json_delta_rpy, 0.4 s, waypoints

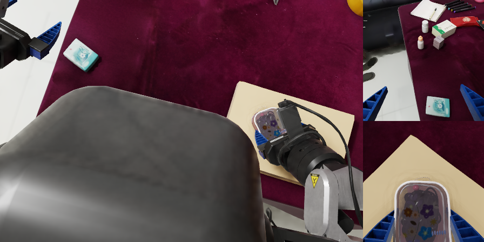R 269 -233 60, 45 33 -83, 60 -80 1, 67. L 342 317 238, 80 -21 -57, -26 -97 -1, 102. Camera 90 -53 949, 16 4 -99, 25 -97 0

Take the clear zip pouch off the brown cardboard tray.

{"right": {"position": {"x": 18.6, "y": -4.0, "z": 21.1}, "rotation": {"roll": 0.3, "pitch": 0.2, "yaw": -0.1}, "grip": 0.51}}
